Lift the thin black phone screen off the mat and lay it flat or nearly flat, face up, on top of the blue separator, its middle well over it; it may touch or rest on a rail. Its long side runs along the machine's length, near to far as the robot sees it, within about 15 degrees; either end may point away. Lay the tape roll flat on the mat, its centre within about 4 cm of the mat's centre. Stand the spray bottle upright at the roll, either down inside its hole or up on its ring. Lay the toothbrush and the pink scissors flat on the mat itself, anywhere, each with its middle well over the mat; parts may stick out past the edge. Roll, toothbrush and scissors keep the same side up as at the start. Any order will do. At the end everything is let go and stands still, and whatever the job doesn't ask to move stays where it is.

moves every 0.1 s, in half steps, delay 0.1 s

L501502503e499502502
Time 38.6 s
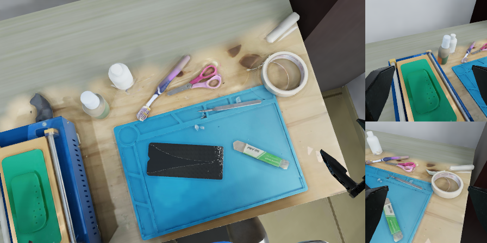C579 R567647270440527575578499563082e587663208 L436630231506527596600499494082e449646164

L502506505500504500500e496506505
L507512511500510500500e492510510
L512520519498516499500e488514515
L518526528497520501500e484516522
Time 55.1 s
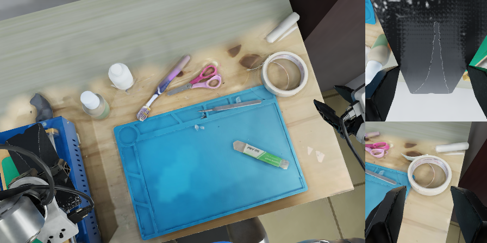C579 R567661294452554569582500557045e590655226 L439653254481591536413502450071e439622198

R511548568478510484493 L457526484500526500490
R512546566480508484500 L461530486499524502490
R512550562480508484500 L479524492499516502490
R511554553480510484500 L494516498501510503490
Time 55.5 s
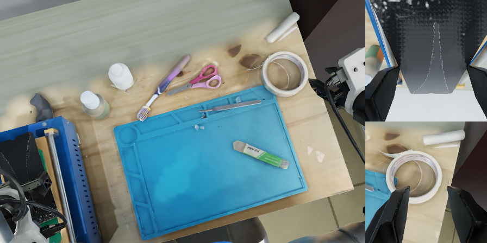C579 R568668306459566563585501553038e588650238 L431659250486592537408501462071e438625196

R511550545482510485500 L505512504502506501490
R511540534486508486500 L506510506
R510524521493504491500 L506502506503504499514
R505510508 L508498507503504499509
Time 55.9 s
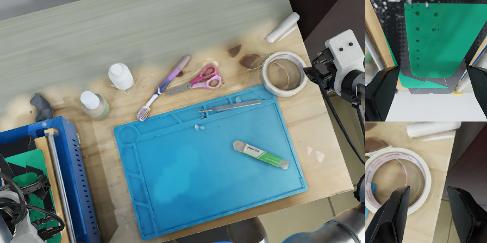C579 R569676313467575558587500549038e584647246 L430662250486592538407501464071e437626196

R502498505 L509496505503502499507
R499490508 L509496505
R500490506 L509496505
R498488506 L509496505
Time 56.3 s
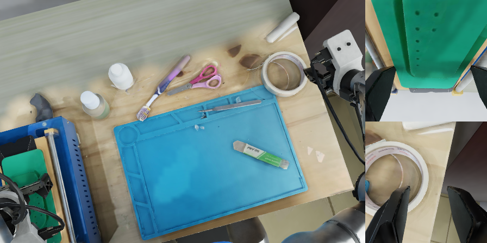C579 R570678313469576556587500549038e584647247 L430662250486591538407501463079e437626195

R498488506 L508484503
R498490506 L506476500
R499492504 L503476497
R499496502 L503482497
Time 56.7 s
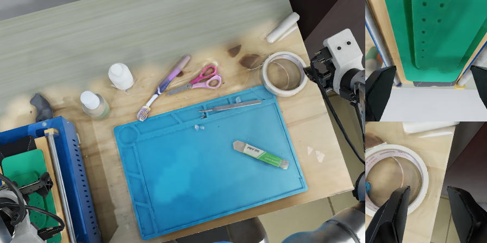C579 R569677314468575557587499549038e584647247 L431659250487591540406502465079e438626196

L501486496
L501486498
L501486498
L503486499
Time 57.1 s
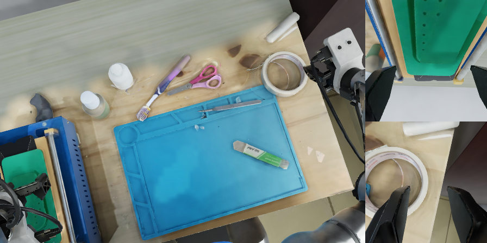C579 R569676314468575558587499549038e584647247 L431656250487591540406502465079e438625196

L503488497
L501492498
hold
hold
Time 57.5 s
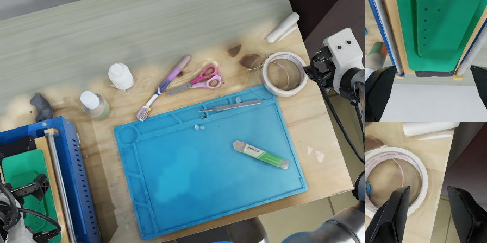C579 R569676314468575558587499549038e584647247 L431654250487591540406502465079e438624197

hold
hold
R491520512
R481538523
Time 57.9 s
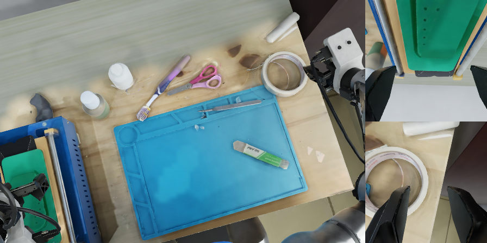C579 R569677314468575558587499549038e583648247 L431654250487591539406502465079e438624197

R482548527
R487548523
R493536519
R495526513
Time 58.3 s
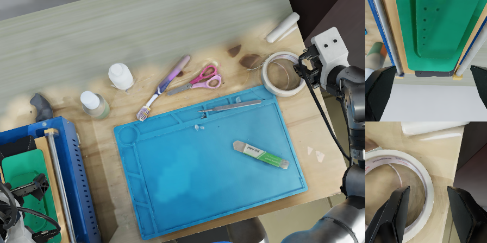C579 R566684318468575558587500549038e580651250 L431654250487591539406502465079e438624197

R497514508
R498508506
R496502505500498500462
R495502502500498500462
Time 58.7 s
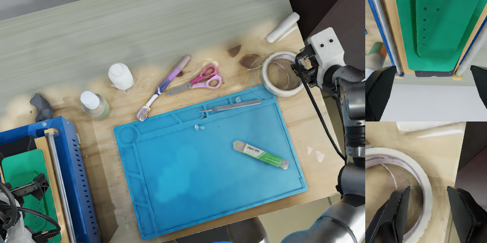C579 R566687319469575558587499549031e579652251 L431654250487591539406502465079e438624197

R495502502500498500477
R497502501500500500491
R497502501500500500491
R497502501500500500491
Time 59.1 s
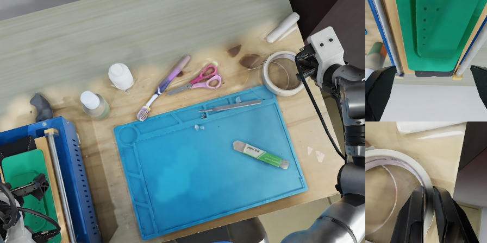C579 R565687320468575558587499549009e579652251 L431654250487591539406502465079e438624197

R497490501
R498478499
R491452490
R485428482
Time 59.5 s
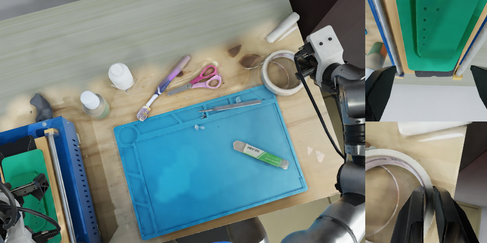C579 R565685319469576557587499549009e579652251 L431654250487591539406502465079e438624197

R486442486
R493468491
R499488497
R502488501
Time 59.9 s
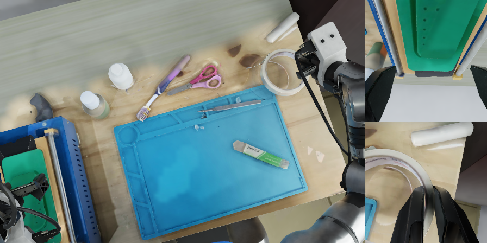C579 R563678317469576557587499549009e580649251 L431654250487591539406502465079e438624197

R504490501
R504490501
R502492501
R500496500
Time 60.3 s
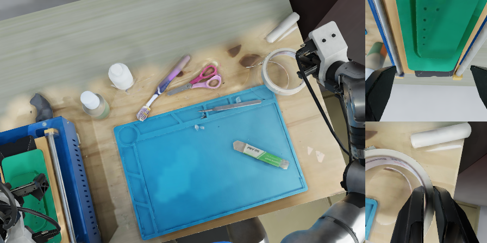C579 R563677318469575558587499549009e580649251 L431654250487591539406502465079e438624197

hold
hold
hold
R477500481500488500491
R452502461500476500491
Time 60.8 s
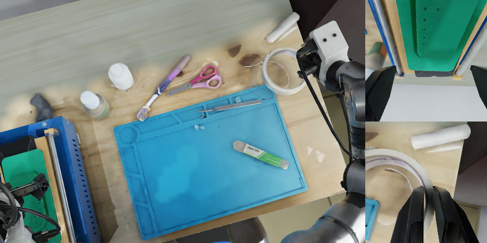C579 R563677317468575558587499549009e580649251 L431654250487591539406502465079e438624197

R446502455500472500491
R442502453502472501491
R438504450502470501491
R442504455502472501491
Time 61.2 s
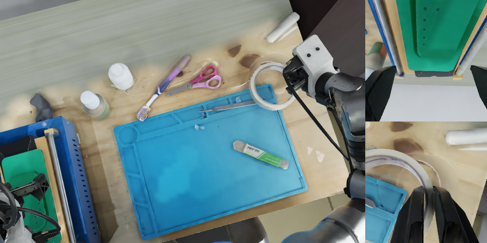C579 R554678309459575552578499563009e582651248 L431654250487591539406502465079e438624197

R441506453499472502491
R439508450499470502491
R443510452499472502491
R442508449499472502491
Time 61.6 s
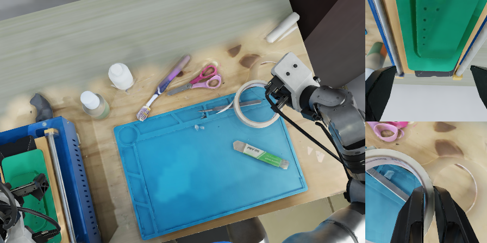C579 R544678301451575544565498576009e582653246 L431654250487591539406502465079e438624197

R439510446497472501491
R446510450497474501491
R445510448498472499491
R441508446498470499491e495500507
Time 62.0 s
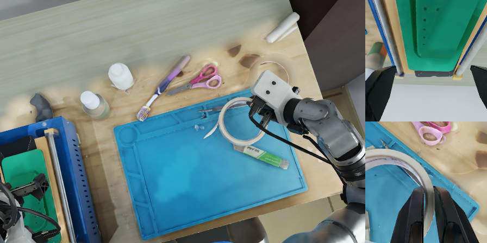C579 R534679293444575536552498586009e582655246 L431654250487591539406502465079e438624197

R444508450497472501491e495498509
R443508445496472501491
R441506446497470501491
R445506448496472501491
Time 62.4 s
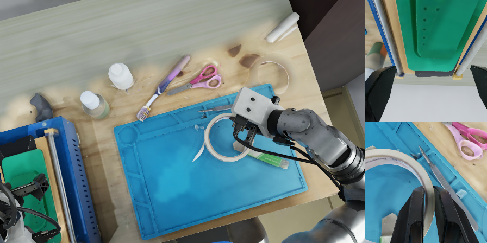C579 R524679285438575526536498593009e580655248 L431654250487591539406502465079e438624197

R456518456496478499491
R464526464496484501491
R472528471496486501491e495506502
R476524478498490499491e497500501
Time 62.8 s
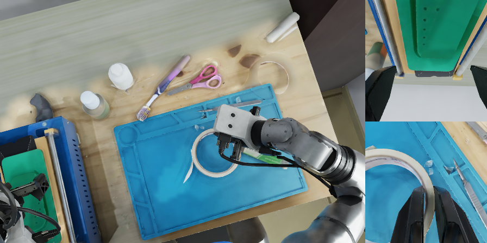C579 R516681278436575517523499597009e577656250 L431654250487591539406502465079e438624197

R480520480498492499491
R481516482497492501491
R486510486497494503491
R489512494
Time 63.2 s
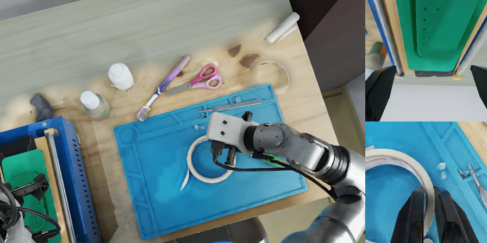C579 R514683275436575514519499598009e577656250 L431654250487591539406502465079e438624197

R494514498
R497518497
R496520499
R496518499
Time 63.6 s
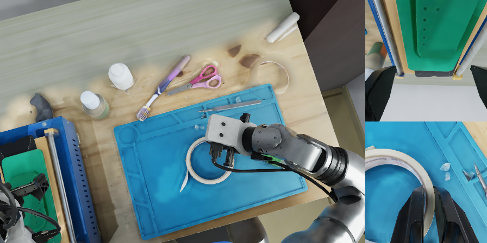C579 R513685275435575513518499598009e577657250 L431654250487591539406502465079e438624197

R496514499497500501524
R497510497497500501524
R499508497498502499518
R497506497
